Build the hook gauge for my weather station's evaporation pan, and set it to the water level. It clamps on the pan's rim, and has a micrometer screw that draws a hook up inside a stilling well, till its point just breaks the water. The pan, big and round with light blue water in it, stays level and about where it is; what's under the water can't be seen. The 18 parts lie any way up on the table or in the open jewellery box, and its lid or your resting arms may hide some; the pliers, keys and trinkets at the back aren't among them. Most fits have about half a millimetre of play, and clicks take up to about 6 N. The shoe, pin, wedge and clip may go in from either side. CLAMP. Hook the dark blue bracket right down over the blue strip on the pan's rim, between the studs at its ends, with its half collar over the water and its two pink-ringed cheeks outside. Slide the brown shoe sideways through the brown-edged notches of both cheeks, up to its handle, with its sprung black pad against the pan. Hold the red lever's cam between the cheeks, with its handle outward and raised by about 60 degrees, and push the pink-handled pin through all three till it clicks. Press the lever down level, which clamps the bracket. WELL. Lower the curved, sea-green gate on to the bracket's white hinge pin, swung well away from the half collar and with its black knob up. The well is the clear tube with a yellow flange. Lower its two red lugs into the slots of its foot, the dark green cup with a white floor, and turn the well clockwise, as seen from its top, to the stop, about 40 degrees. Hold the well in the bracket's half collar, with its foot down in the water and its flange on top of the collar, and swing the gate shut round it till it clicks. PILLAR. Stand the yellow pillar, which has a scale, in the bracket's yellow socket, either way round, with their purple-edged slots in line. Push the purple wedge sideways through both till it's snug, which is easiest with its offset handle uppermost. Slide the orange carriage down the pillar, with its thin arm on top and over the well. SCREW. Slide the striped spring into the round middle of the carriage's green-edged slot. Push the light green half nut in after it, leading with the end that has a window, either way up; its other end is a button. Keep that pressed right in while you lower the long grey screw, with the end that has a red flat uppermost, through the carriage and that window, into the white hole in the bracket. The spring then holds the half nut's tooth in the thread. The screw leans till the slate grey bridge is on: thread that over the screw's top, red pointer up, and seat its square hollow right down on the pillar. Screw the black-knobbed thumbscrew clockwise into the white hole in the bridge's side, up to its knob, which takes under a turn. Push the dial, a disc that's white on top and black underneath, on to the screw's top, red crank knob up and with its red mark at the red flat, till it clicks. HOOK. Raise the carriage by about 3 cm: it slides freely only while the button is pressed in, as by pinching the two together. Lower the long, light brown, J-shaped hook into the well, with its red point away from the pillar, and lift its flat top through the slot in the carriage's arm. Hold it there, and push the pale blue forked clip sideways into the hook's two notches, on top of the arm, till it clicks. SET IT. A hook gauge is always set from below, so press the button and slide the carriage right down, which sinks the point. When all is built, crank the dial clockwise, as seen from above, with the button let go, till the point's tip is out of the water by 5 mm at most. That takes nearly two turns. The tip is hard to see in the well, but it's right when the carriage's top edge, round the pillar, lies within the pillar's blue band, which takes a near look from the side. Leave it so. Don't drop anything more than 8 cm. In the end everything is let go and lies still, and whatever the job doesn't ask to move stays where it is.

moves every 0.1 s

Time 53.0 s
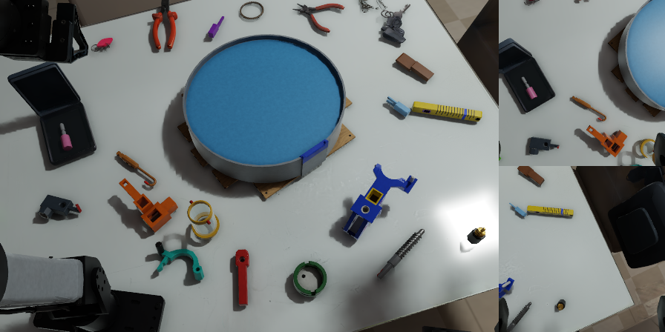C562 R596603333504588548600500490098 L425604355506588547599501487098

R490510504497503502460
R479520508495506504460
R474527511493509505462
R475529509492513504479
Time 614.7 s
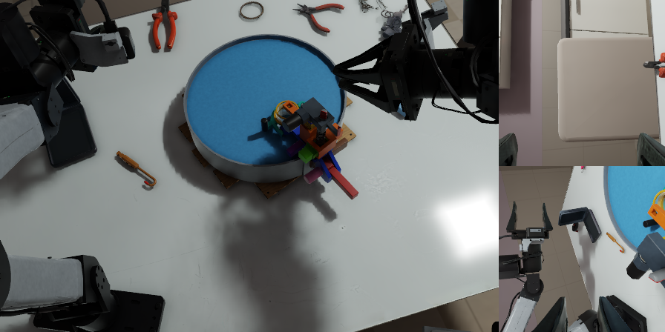C562 R521616348414538534533592481022 L428619392524517596502598482077

R509484503485497515500 L460500512491488491500
R508485503487497514500 L464500510492489492500
R509485502486496514500 L463500509492488491500
R510483503485495515500 L461502508491487490500
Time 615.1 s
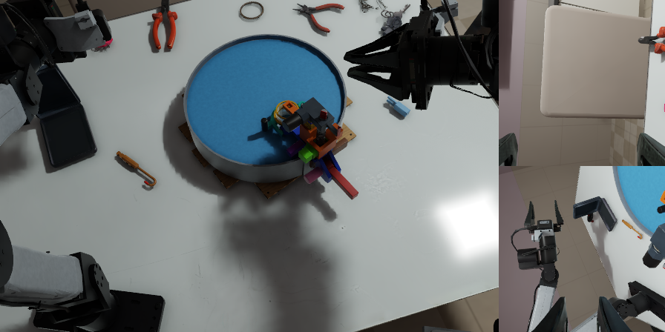C562 R524612350409530530521593468022 L416620396514526596514595473077

R510484503488496513500 L466501507492489492500
R506488504487495513500 L464502506492488491500
R503491507485493514500 L461503505491486491500
R502493508488494512500 L467503504493488492500
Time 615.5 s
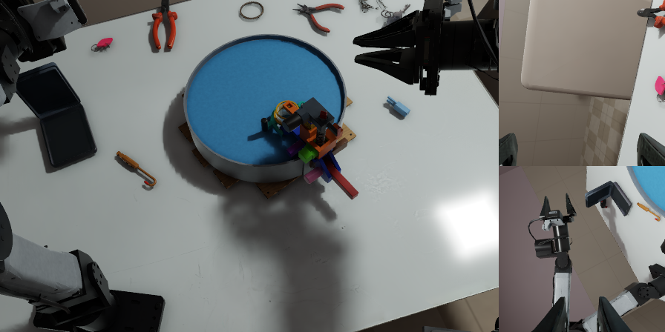C562 R526610353406524524512590458022 L406622398505534594526590466077

R502495503492496508500 L465504502493487492500
R501494498496497505500 L461507501491486490500
R502494499498498503500 L467505501493488492500
R502495500 L466506500493487492500
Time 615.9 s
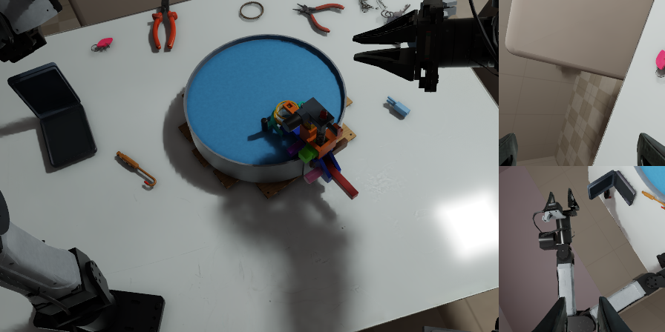C562 R526609353404520520508588452022 L393624399494544590540584462077

R502495500 L464508498492486490500
R502498500 L470506498494488493500
L468508497493487492500
L466511495491485490500
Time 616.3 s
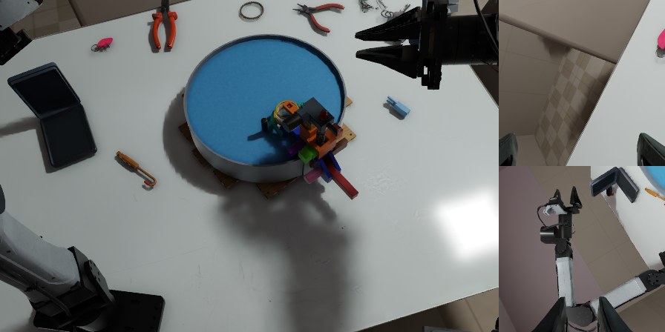C562 R526608353404518520507588452021 L385627399487551585550577461077

L458514493490482489500
L456516491489480489500
L459517489489480489500
L460517488489480489500
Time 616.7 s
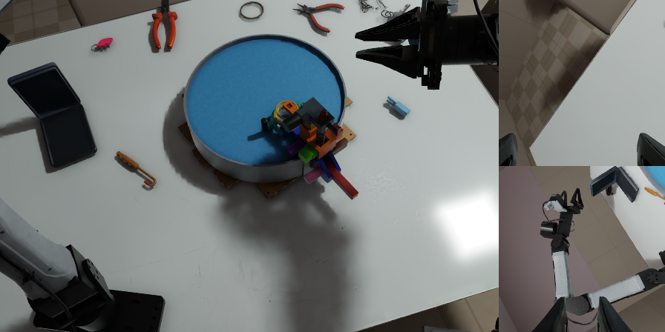C562 R526608353404518519507587452021 L371634396478566572569563463077

L461518486489480490500
L462519485489480490500
L465521483489480491500
L467523482488479491500
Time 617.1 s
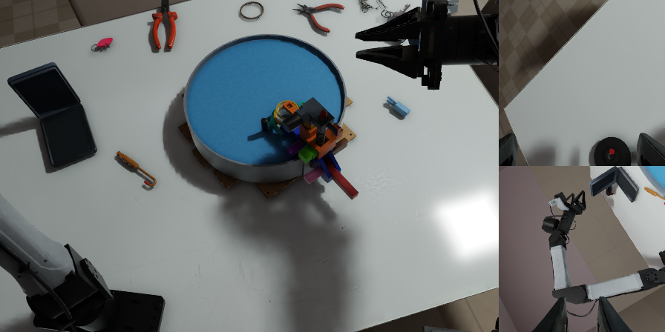C562 R526608353404518519507587452021 L359641391473578556582549471077

L469524480488479491500
L471525480488479491500
L473527478487479492500
L476528477486480493500
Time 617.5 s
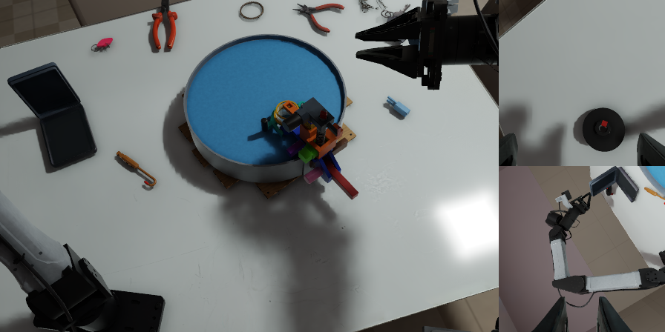C562 R526608353404518519507587452021 L351650385472588537591537482077

L480531477486480493500
L484530478486481494500
L488523483490485496500
L494519488492489498500
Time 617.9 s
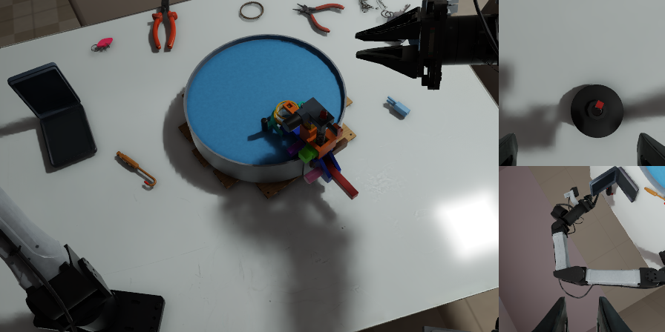C562 R526608353404518519507587452021 L348659379473594520596529493077

L500516491494492498500
L503516492494494498500
L505516494494496497500
L506515494494497497500
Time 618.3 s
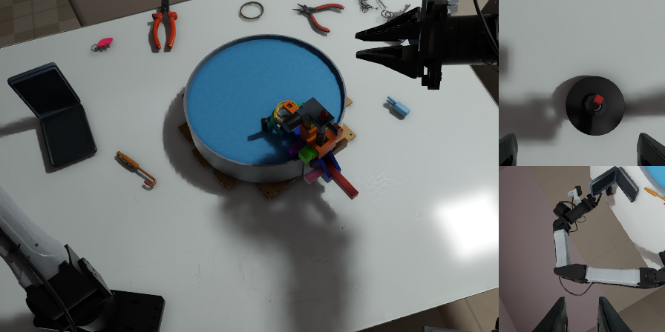C562 R526608353404518519507587452021 L348663377473596513596527499077

L506513495495498498500
L506511497496498498500
L507511498496499498500
L508514497495499497500
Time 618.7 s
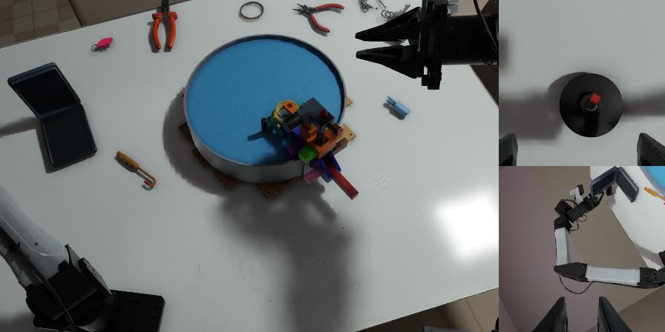C562 R527608353404518519507588452021 L348666376474596510597526501077

L508512497496500498500
L506508498497500498500
L506505498
L505505498
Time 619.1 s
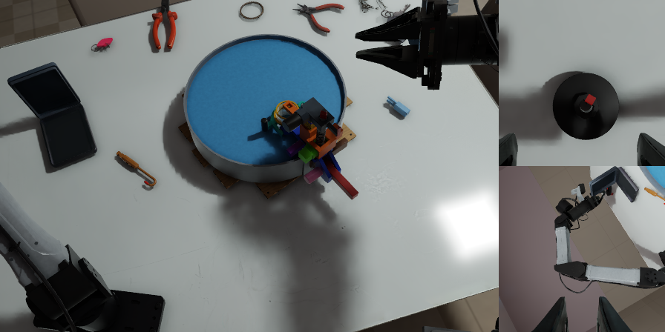C562 R527608353404518519507588452021 L349667376475596509597525502077

L505505498497501499500
L505505498497502499500
L504505499
L503504499
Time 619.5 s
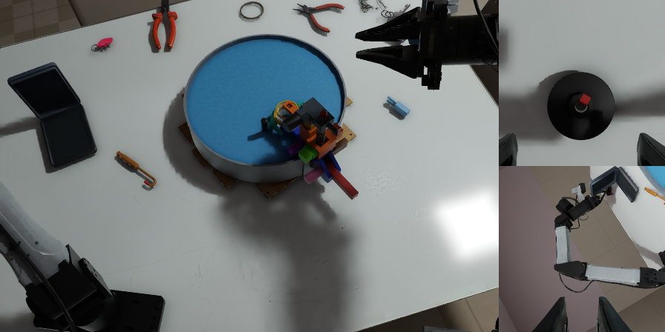C562 R527608353404518519507588452021 L350668375475597507597525501077

L502502499
hold
hold
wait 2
L497509499500500500494
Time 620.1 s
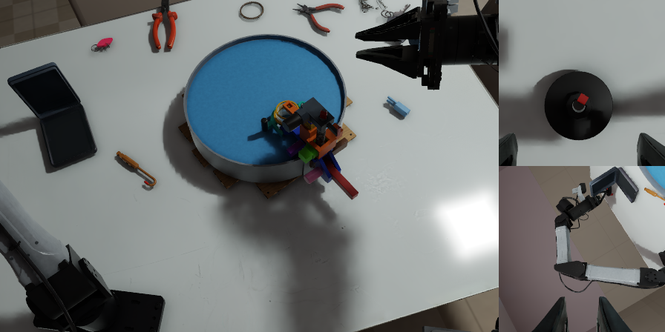C562 R527608353404519520507588452021 L350668375475597507597525501076

L495517499501500500494
L495520499
L498523494
L498521494
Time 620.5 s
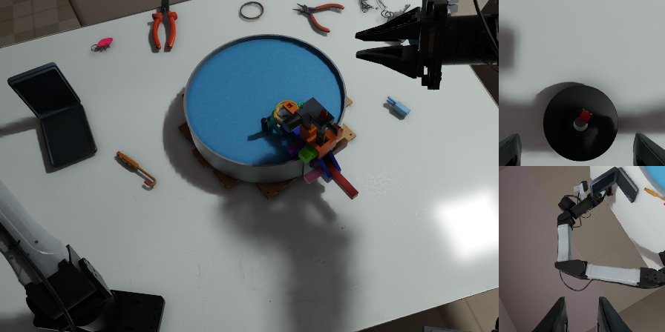C562 R527608353404519520507588452021 L349672377474596508597526500072

L498519495
L498516495
L498516494
L497516494
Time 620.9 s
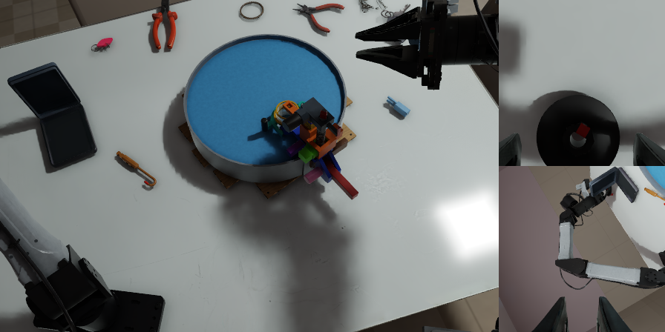C562 R527608353404519520507588452021 L348675377474596508597526500072

L497516494
L497515493
L498513492
L498510492
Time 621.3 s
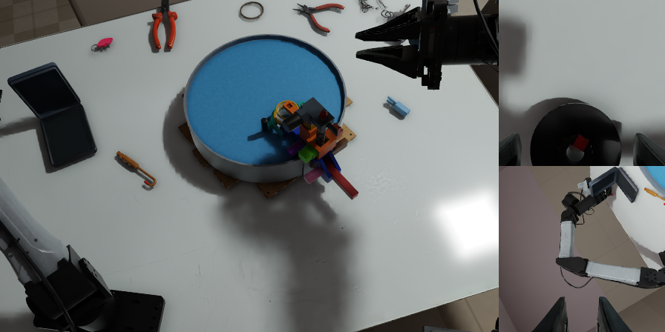C562 R527608353404519520507588452021 L348677378474596508597526499072

L498508492
L498508492
L498508493
L498506494
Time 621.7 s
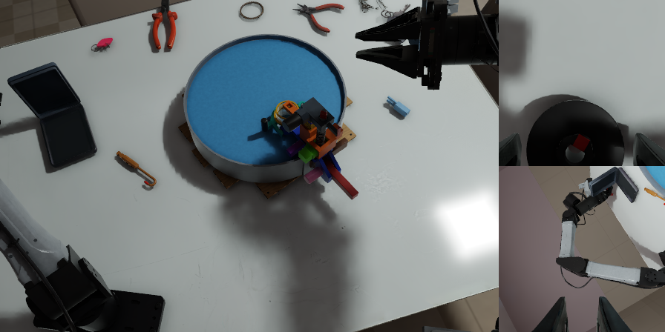C562 R527608353404519520507588452021 L347679376475596507597525500072

L499503497
hold
hold
hold
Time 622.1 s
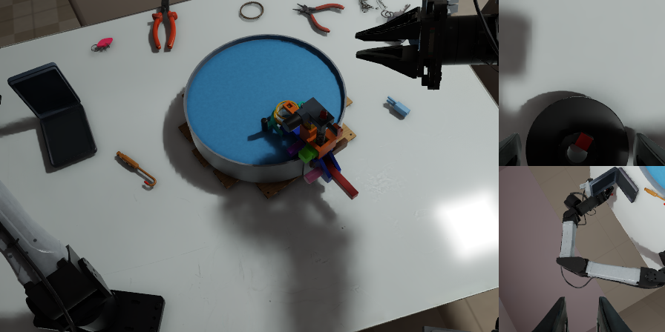C562 R527608353404519520507588452021 L347679376475597507597525500072

L500500500500500500474
L500500500500500500474
L501500500500500500487
L500500500500500500489
L501500500500500500489
L500500500500500500489
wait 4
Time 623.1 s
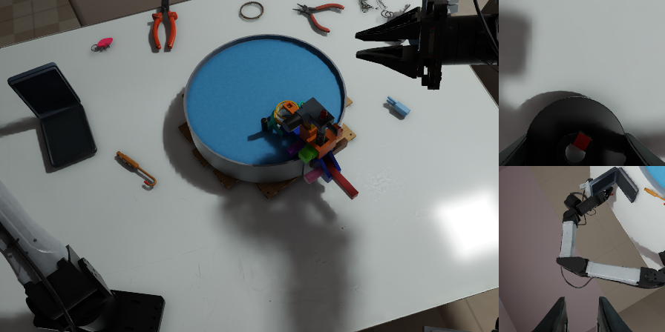C562 R527608354404519520507588452021 L347679376475597507597525500057

R486502503500500500540 L503485501
R472505506501500500540 L505470502501501500490
R471508505498500500527 L504466504
R479512500493500500510 L505453509506501504490
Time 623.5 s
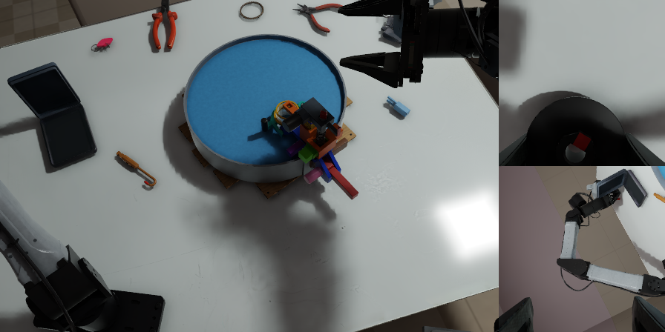C562 R521607356404517520507590457067 L349679373479598502598521499057

R491512499493501500505 L506439513509501506490
R495510498495500500500 L508427513511501507490
R495510496495499500500 L507435515511501507490
R495510496496499500500 L511438518512501508490
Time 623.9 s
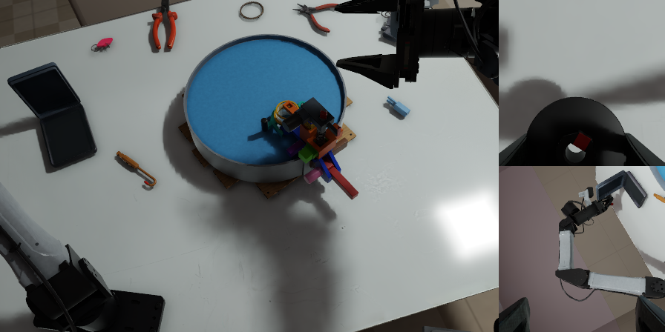C562 R520608357404517521506589455070 L352667373476597506597524499057

R495509495496499500500 L516441517512500507490
R495509496497499500500 L522437516513500507490
R497506497 L518446513511500506490
R498503499 L522450511511500505490
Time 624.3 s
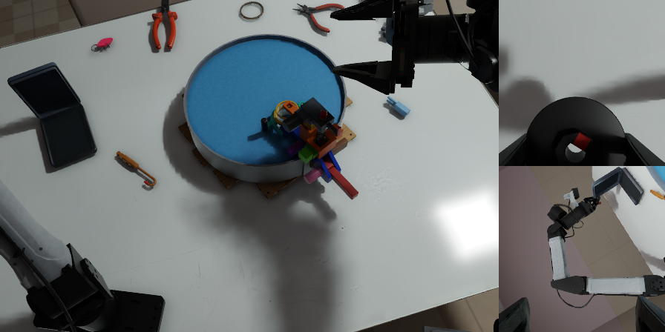C562 R519610356404518520507588453070 L357655377471595515596529499057

L527456510511500504490
L533454512512500505490
L526458511511499504490
L526460513513499504490
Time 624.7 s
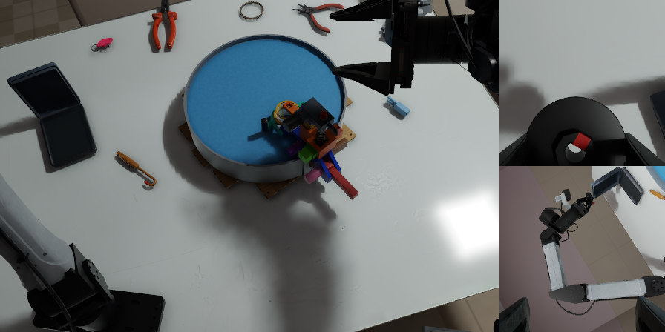C562 R519610356404518520507588453070 L365647381470593522595531499057

L530463514515499504490
L537461515516500504490
L530464511513500503490
L529465511514499502490
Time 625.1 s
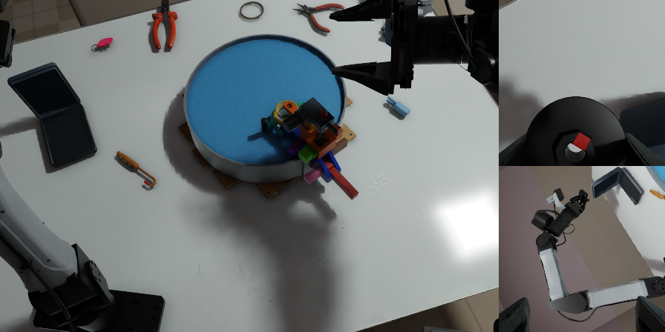C562 R519610356404518520507588453070 L374641386468589533594534500057

L532469513515499501490
L540468514516500501490
L532470510514500501490
L531471509514499500490
